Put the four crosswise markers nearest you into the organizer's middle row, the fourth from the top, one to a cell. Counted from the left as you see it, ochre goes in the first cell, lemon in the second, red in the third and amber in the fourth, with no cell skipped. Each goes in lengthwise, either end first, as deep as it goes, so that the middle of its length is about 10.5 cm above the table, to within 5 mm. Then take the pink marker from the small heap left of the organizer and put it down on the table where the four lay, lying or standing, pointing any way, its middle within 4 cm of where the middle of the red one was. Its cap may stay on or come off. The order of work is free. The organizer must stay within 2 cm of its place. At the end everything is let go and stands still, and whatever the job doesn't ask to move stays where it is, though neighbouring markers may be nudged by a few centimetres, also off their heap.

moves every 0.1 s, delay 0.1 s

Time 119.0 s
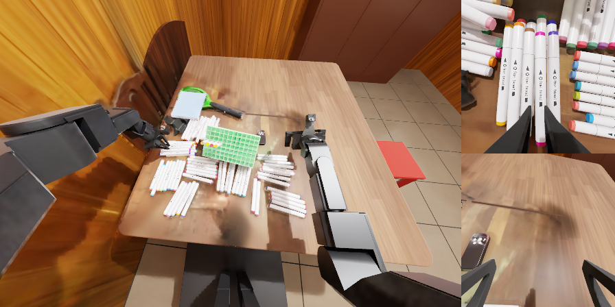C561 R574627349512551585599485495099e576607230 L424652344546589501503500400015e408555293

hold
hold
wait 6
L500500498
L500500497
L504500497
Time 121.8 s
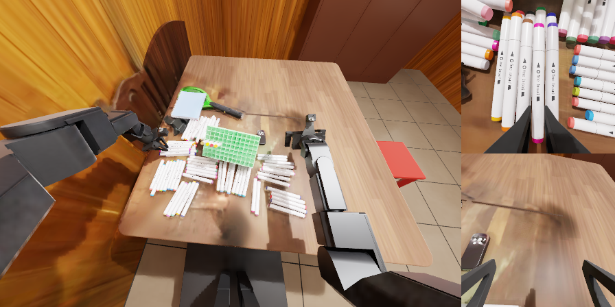C561 R574627349512551585599485495099e576607230 L422654343546588503505501400015e408556293

L506506499
L504504499
L503503500
L503503499
L504503500
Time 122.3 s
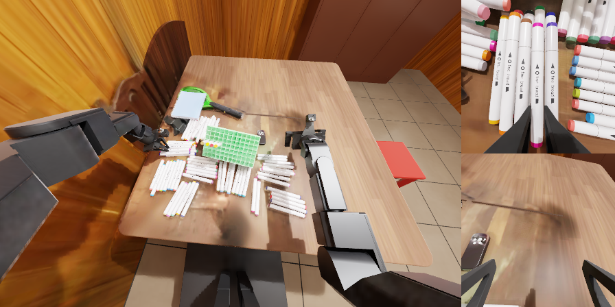C561 R574627349512551585599485495099e576607230 L422655343546589502505500400015e409556293

L505502500
L503502500
hold
hold
hold
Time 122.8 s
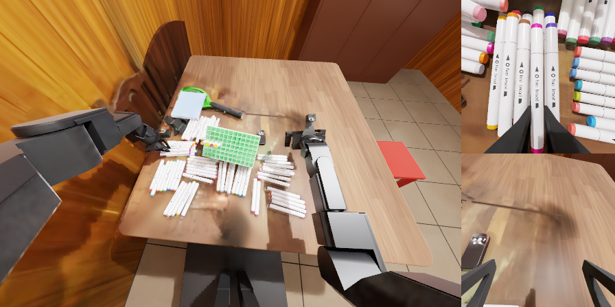C561 R574627349512551585599485495099e576607230 L423655343546589502504500400015e411557294

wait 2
L500501500
L500503500
L501505500
L502506500
L501504500
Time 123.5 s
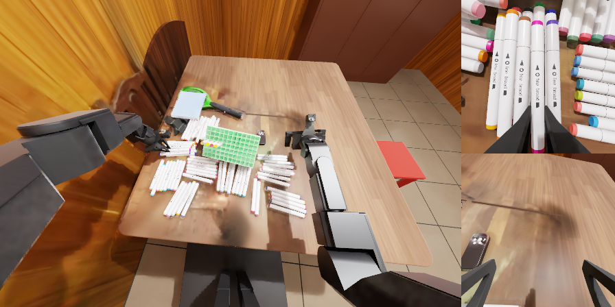C561 R574627349512551585599485495099e576607230 L423657343546589502504500400015e412557295

hold
L498500500
hold
hold
hold
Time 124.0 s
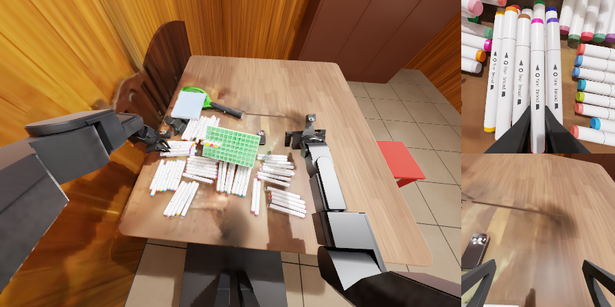C561 R574627349512551585599485495099e576607230 L423657343546589502504500400015e414558295

hold
L500499500500500500486
L500499500500500500486
L501499500500500500489
L500499500500500500489
L499499500501499500489
L499490500
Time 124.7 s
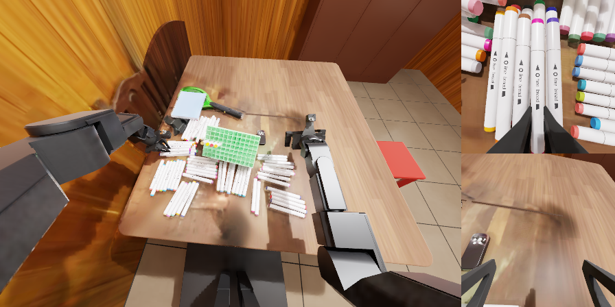C561 R574627349512551585599485495099e576607230 L423657343545589502505500400013e411557294

L503483499
L504472495
L506466494
L515468486502502497490
L523475477501502497490
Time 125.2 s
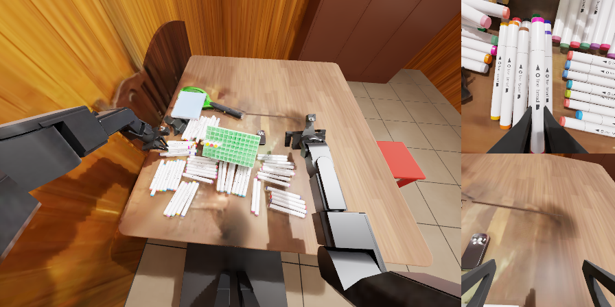C561 R574627349512551585599485495099e576607230 L424647341542591503507500400012e399554287

L519486480500503496490
L519491481501503497490
L519492478
L523492470501502497490
L521494470501502498490e485510473
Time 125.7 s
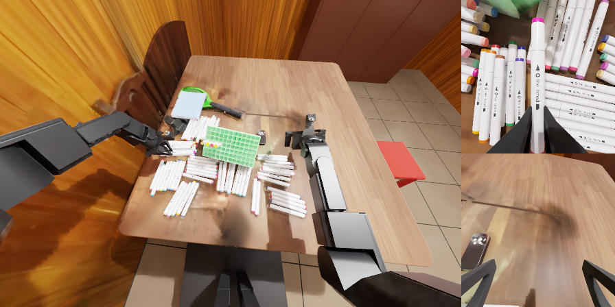C561 R574627349512551585599485495099e576607230 L434645328544590501505498400012e389556276

L522493472e487509474
L526493471501501497490
L515494480
L514493482
L516493479
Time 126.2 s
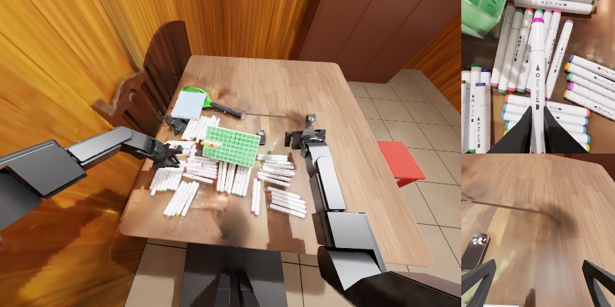C560 R576628352511551585599485497099e579607233 L446645318544590502506499400012e388561267

L521495468
L515495477
L515493480
L516493478
L522495467
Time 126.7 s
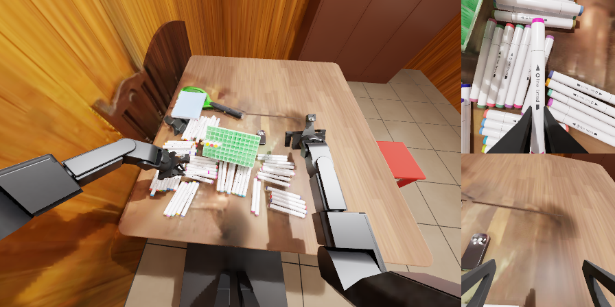C560 R576628352511551585599485497099e579607233 L454646306544590502506500400012e386563261

L516495477
L515494479
L516496477
L522496465
L515495477
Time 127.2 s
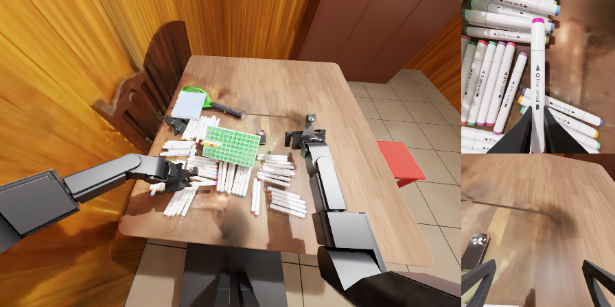C561 R574627349512551585599485495099e576607230 L461646292544590502505500400012e382566256

L516497479e501508488
L517501477
L520500475
L521503480501502497490
L520509486502501497490
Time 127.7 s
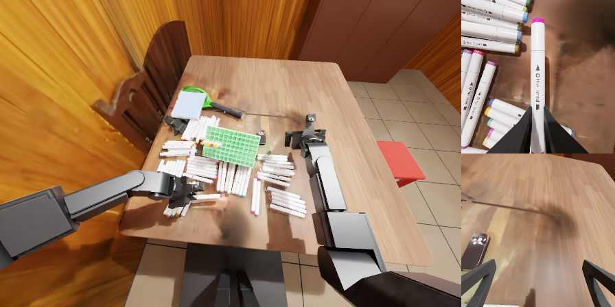C561 R574627349512551585599485495099e576607230 L465648283543590503505501400012e383570250

L515508486
L509511490
L504513499
L504514497
L502514497
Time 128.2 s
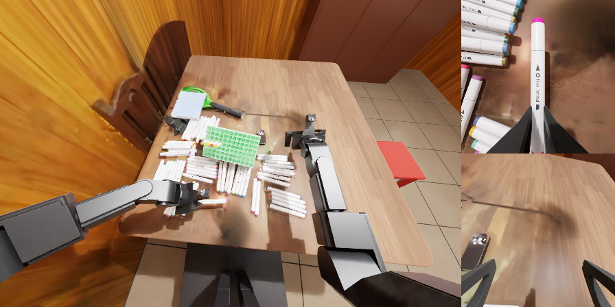C561 R574627349512551585599485495099e576607230 L470653279546589502504501400012e385574249

L501512498
L501510499
L501509499
L501507500
L501508499
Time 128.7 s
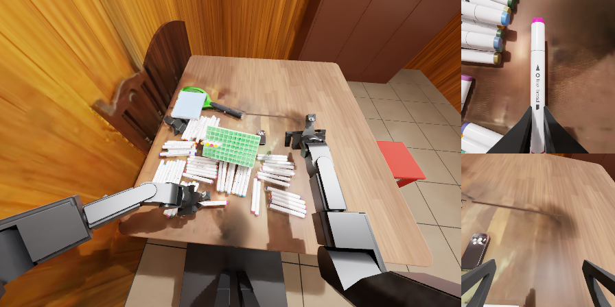C561 R574627349512551585599485495099e576607230 L470657279546589502504500400012e387576249

L502509499
L502506498
L501503499
hold
hold
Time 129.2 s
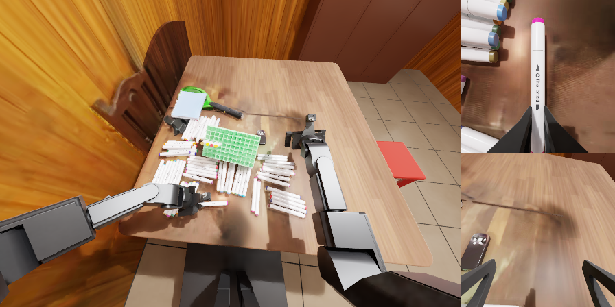C561 R574627349512551585599485495099e576607230 L470659279546589502504500400012e388577249

hold
hold
L501501500499500500525
L501500499500500500525
L501500500500500500520
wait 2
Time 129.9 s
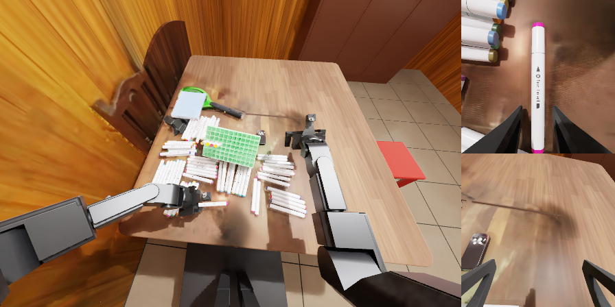C561 R574627349512551585599485495099e576607230 L470659279545589502505500400035e388577249

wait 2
L499485500
L498471500
L497460502
L491457505
L488458507
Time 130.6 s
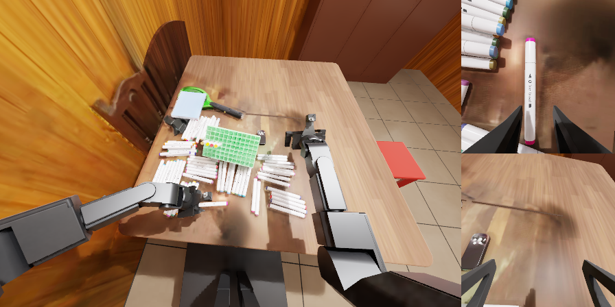C561 R574627349512551585599485495099e576607230 L470650276545589499505496400035e385574249

L493456508503501500500
L495470509504501500500
L497484508504500499500
L495494505
L495495505
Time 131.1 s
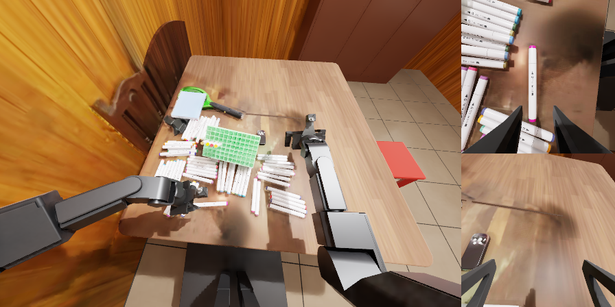C561 R574627349512551585599485495099e576607230 L470640276546589500504498400035e381569248

L494495505
L494495505
L495496504
L497497503
L499498502
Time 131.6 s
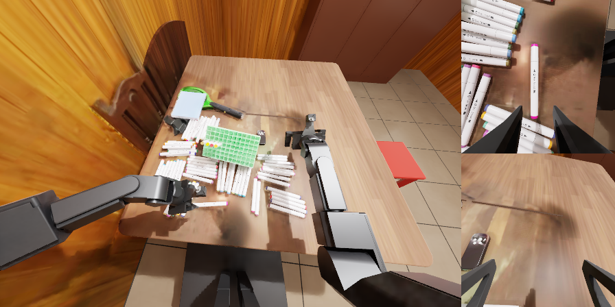C561 R574627349512551585599485495099e576607230 L468639277546589501504499400035e381568248

L499499502
L499499502
hold
hold
hold
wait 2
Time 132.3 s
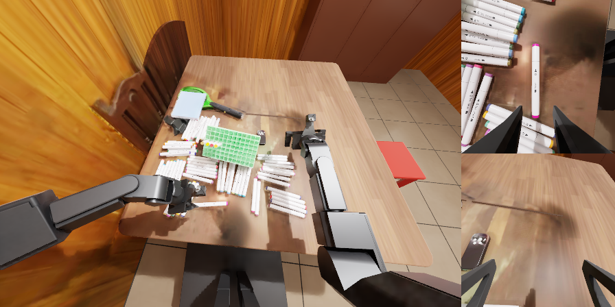C561 R574627349512551585599485495099e576607230 L468639278545589501504499400035e380568248

hold
hold
hold
hold
hold
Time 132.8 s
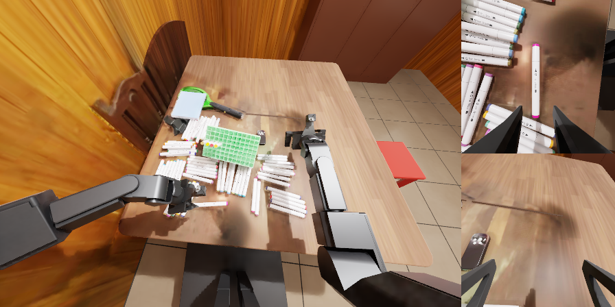C561 R574627349512551585599485495099e576607230 L468639278545589501504499400035e380568248

hold
hold
hold
hold
hold
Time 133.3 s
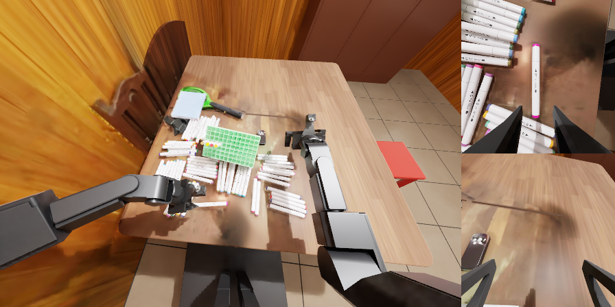C561 R574627349512551585599485495099e576607230 L468639278545589501504499400035e380568248

done
